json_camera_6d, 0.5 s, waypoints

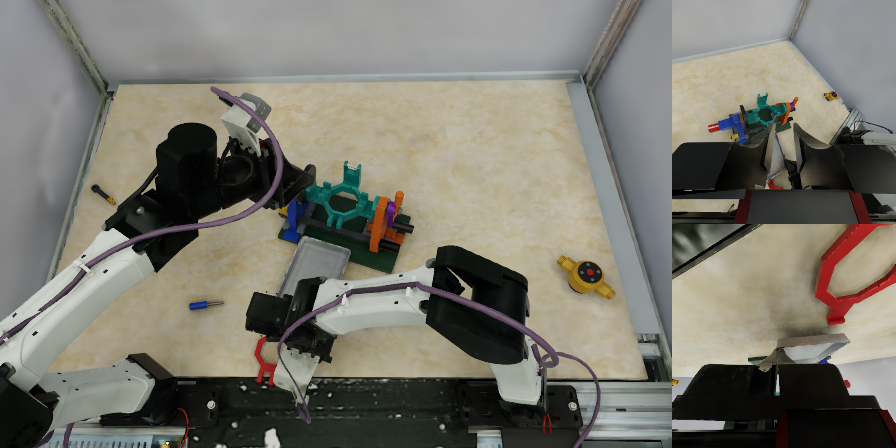R -19 161 965, 4 23 97, -94 -32 12, 2. L -54 -77 802, 73 -42 53, 67 36 -64, 29. Camera 953, -4 -49 -87
{"right": {"position": [-0.019, 0.161, 0.965], "rotation": [-0.339, 0.919, -0.202, -0.940, -0.322, 0.115], "gripper": 0.002}, "left": {"position": [-0.054, -0.077, 0.802], "rotation": [-0.075, -0.832, -0.549, 0.674, 0.364, -0.643], "gripper": 0.029}}

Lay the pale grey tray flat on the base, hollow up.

{"right": {"position": [0.006, 0.097, 1.000], "rotation": [-0.318, 0.925, -0.207, -0.947, -0.299, 0.119], "gripper": 0.000}, "left": {"position": [-0.054, -0.077, 0.802], "rotation": [-0.076, -0.832, -0.550, 0.673, 0.364, -0.644], "gripper": 0.029}}
